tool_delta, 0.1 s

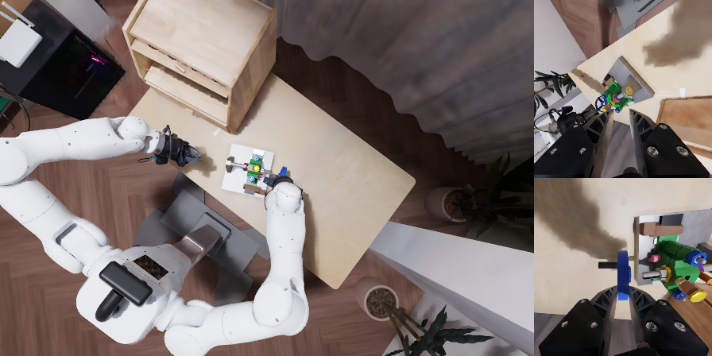R 58 1136 60, 4 95 32, -94 -7 32, 16. L -253 1065 138, 65 74 -17, -38 51 77, 21. Camera 1280, 0 100 5, 100 0 0

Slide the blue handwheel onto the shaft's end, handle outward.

R496509502501500494484 L500500500500500500501
